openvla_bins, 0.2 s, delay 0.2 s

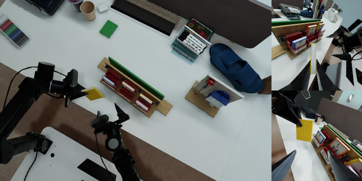R -124 82 988, -29 -85 43, 87 -43 -26, 83. L -218 7 990, 90 16 41, 9 84 -53, 11. Camera 1126, 0 -20 -98

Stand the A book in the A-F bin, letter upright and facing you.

128 128 129 128 128 128 243 135 131 125 122 130 122 0
